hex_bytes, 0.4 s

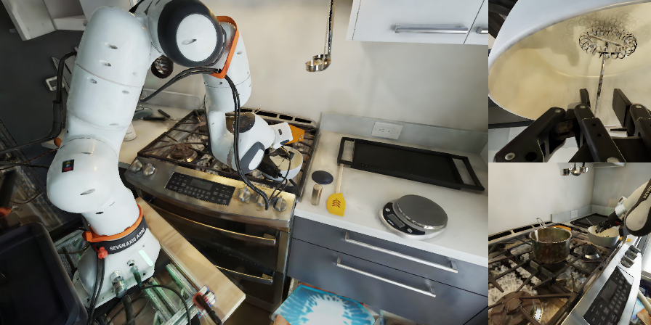R 149 558 791, 47 71 52, -74 -1 67, 29. Camera 661, -2 60 80, 100 3 0

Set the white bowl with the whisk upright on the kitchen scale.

7FA83965C81B8928288E3
